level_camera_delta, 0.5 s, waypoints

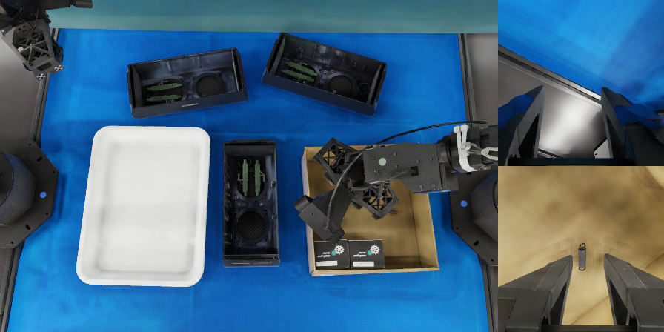R 162 796 204, -3 99 14, -71 -12 70, 22. L -366 686 406, 0 100 -1, 49 -1 -87, 40. Camera 823, -2 96 29, 100 2 0

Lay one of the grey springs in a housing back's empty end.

R505509499500500498500 L500501500500500501501
